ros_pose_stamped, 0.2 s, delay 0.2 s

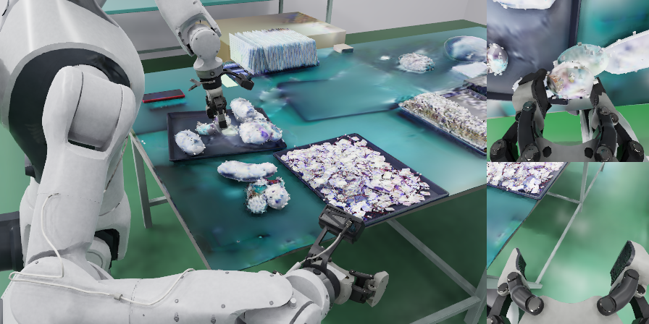R 383 -495 124, 85 39 -34, 42 -91 0, 121. L 377 160 130, 17 -3 -99, -10 -99 2, 55. Camera -28 -928 690, 35 78 -52, 91 -40 0
right_pose: {position: {x: 0.3834, y: -0.4949, z: 0.1241}, orientation: {x: -0.800, y: -0.176, z: -0.560, w: 0.122}}
right_gripper: {position: 0.1206}
left_pose: {position: {x: 0.3773, y: 0.1598, z: 0.1303}, orientation: {x: 0.995, y: -0.049, z: 0.085, w: 0.012}}
left_gripper: {position: 0.0553}

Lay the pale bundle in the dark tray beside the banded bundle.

right_pose: {position: {x: 0.3834, y: -0.4951, z: 0.1240}, orientation: {x: -0.800, y: -0.176, z: -0.560, w: 0.122}}
left_pose: {position: {x: 0.4318, y: 0.2752, z: 0.1350}, orientation: {x: 0.987, y: -0.132, z: 0.088, w: 0.014}}
left_gripper: {position: 0.0150}
